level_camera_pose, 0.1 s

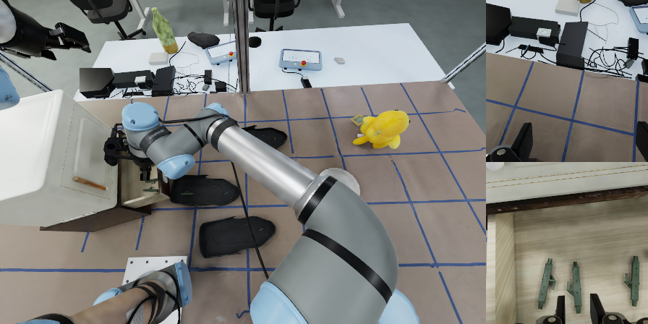R -390 578 228, -44 89 -9, -19 1 98, 24. L -472 270 453, -17 74 65, 97 0 25, 88. Camera 798, -5 91 41, 100 5 0
R403644307456589491481501598024 L382568363483574565597500525088

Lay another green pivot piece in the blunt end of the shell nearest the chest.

R396653307457590491480500598024 L382567363483574565597500525088
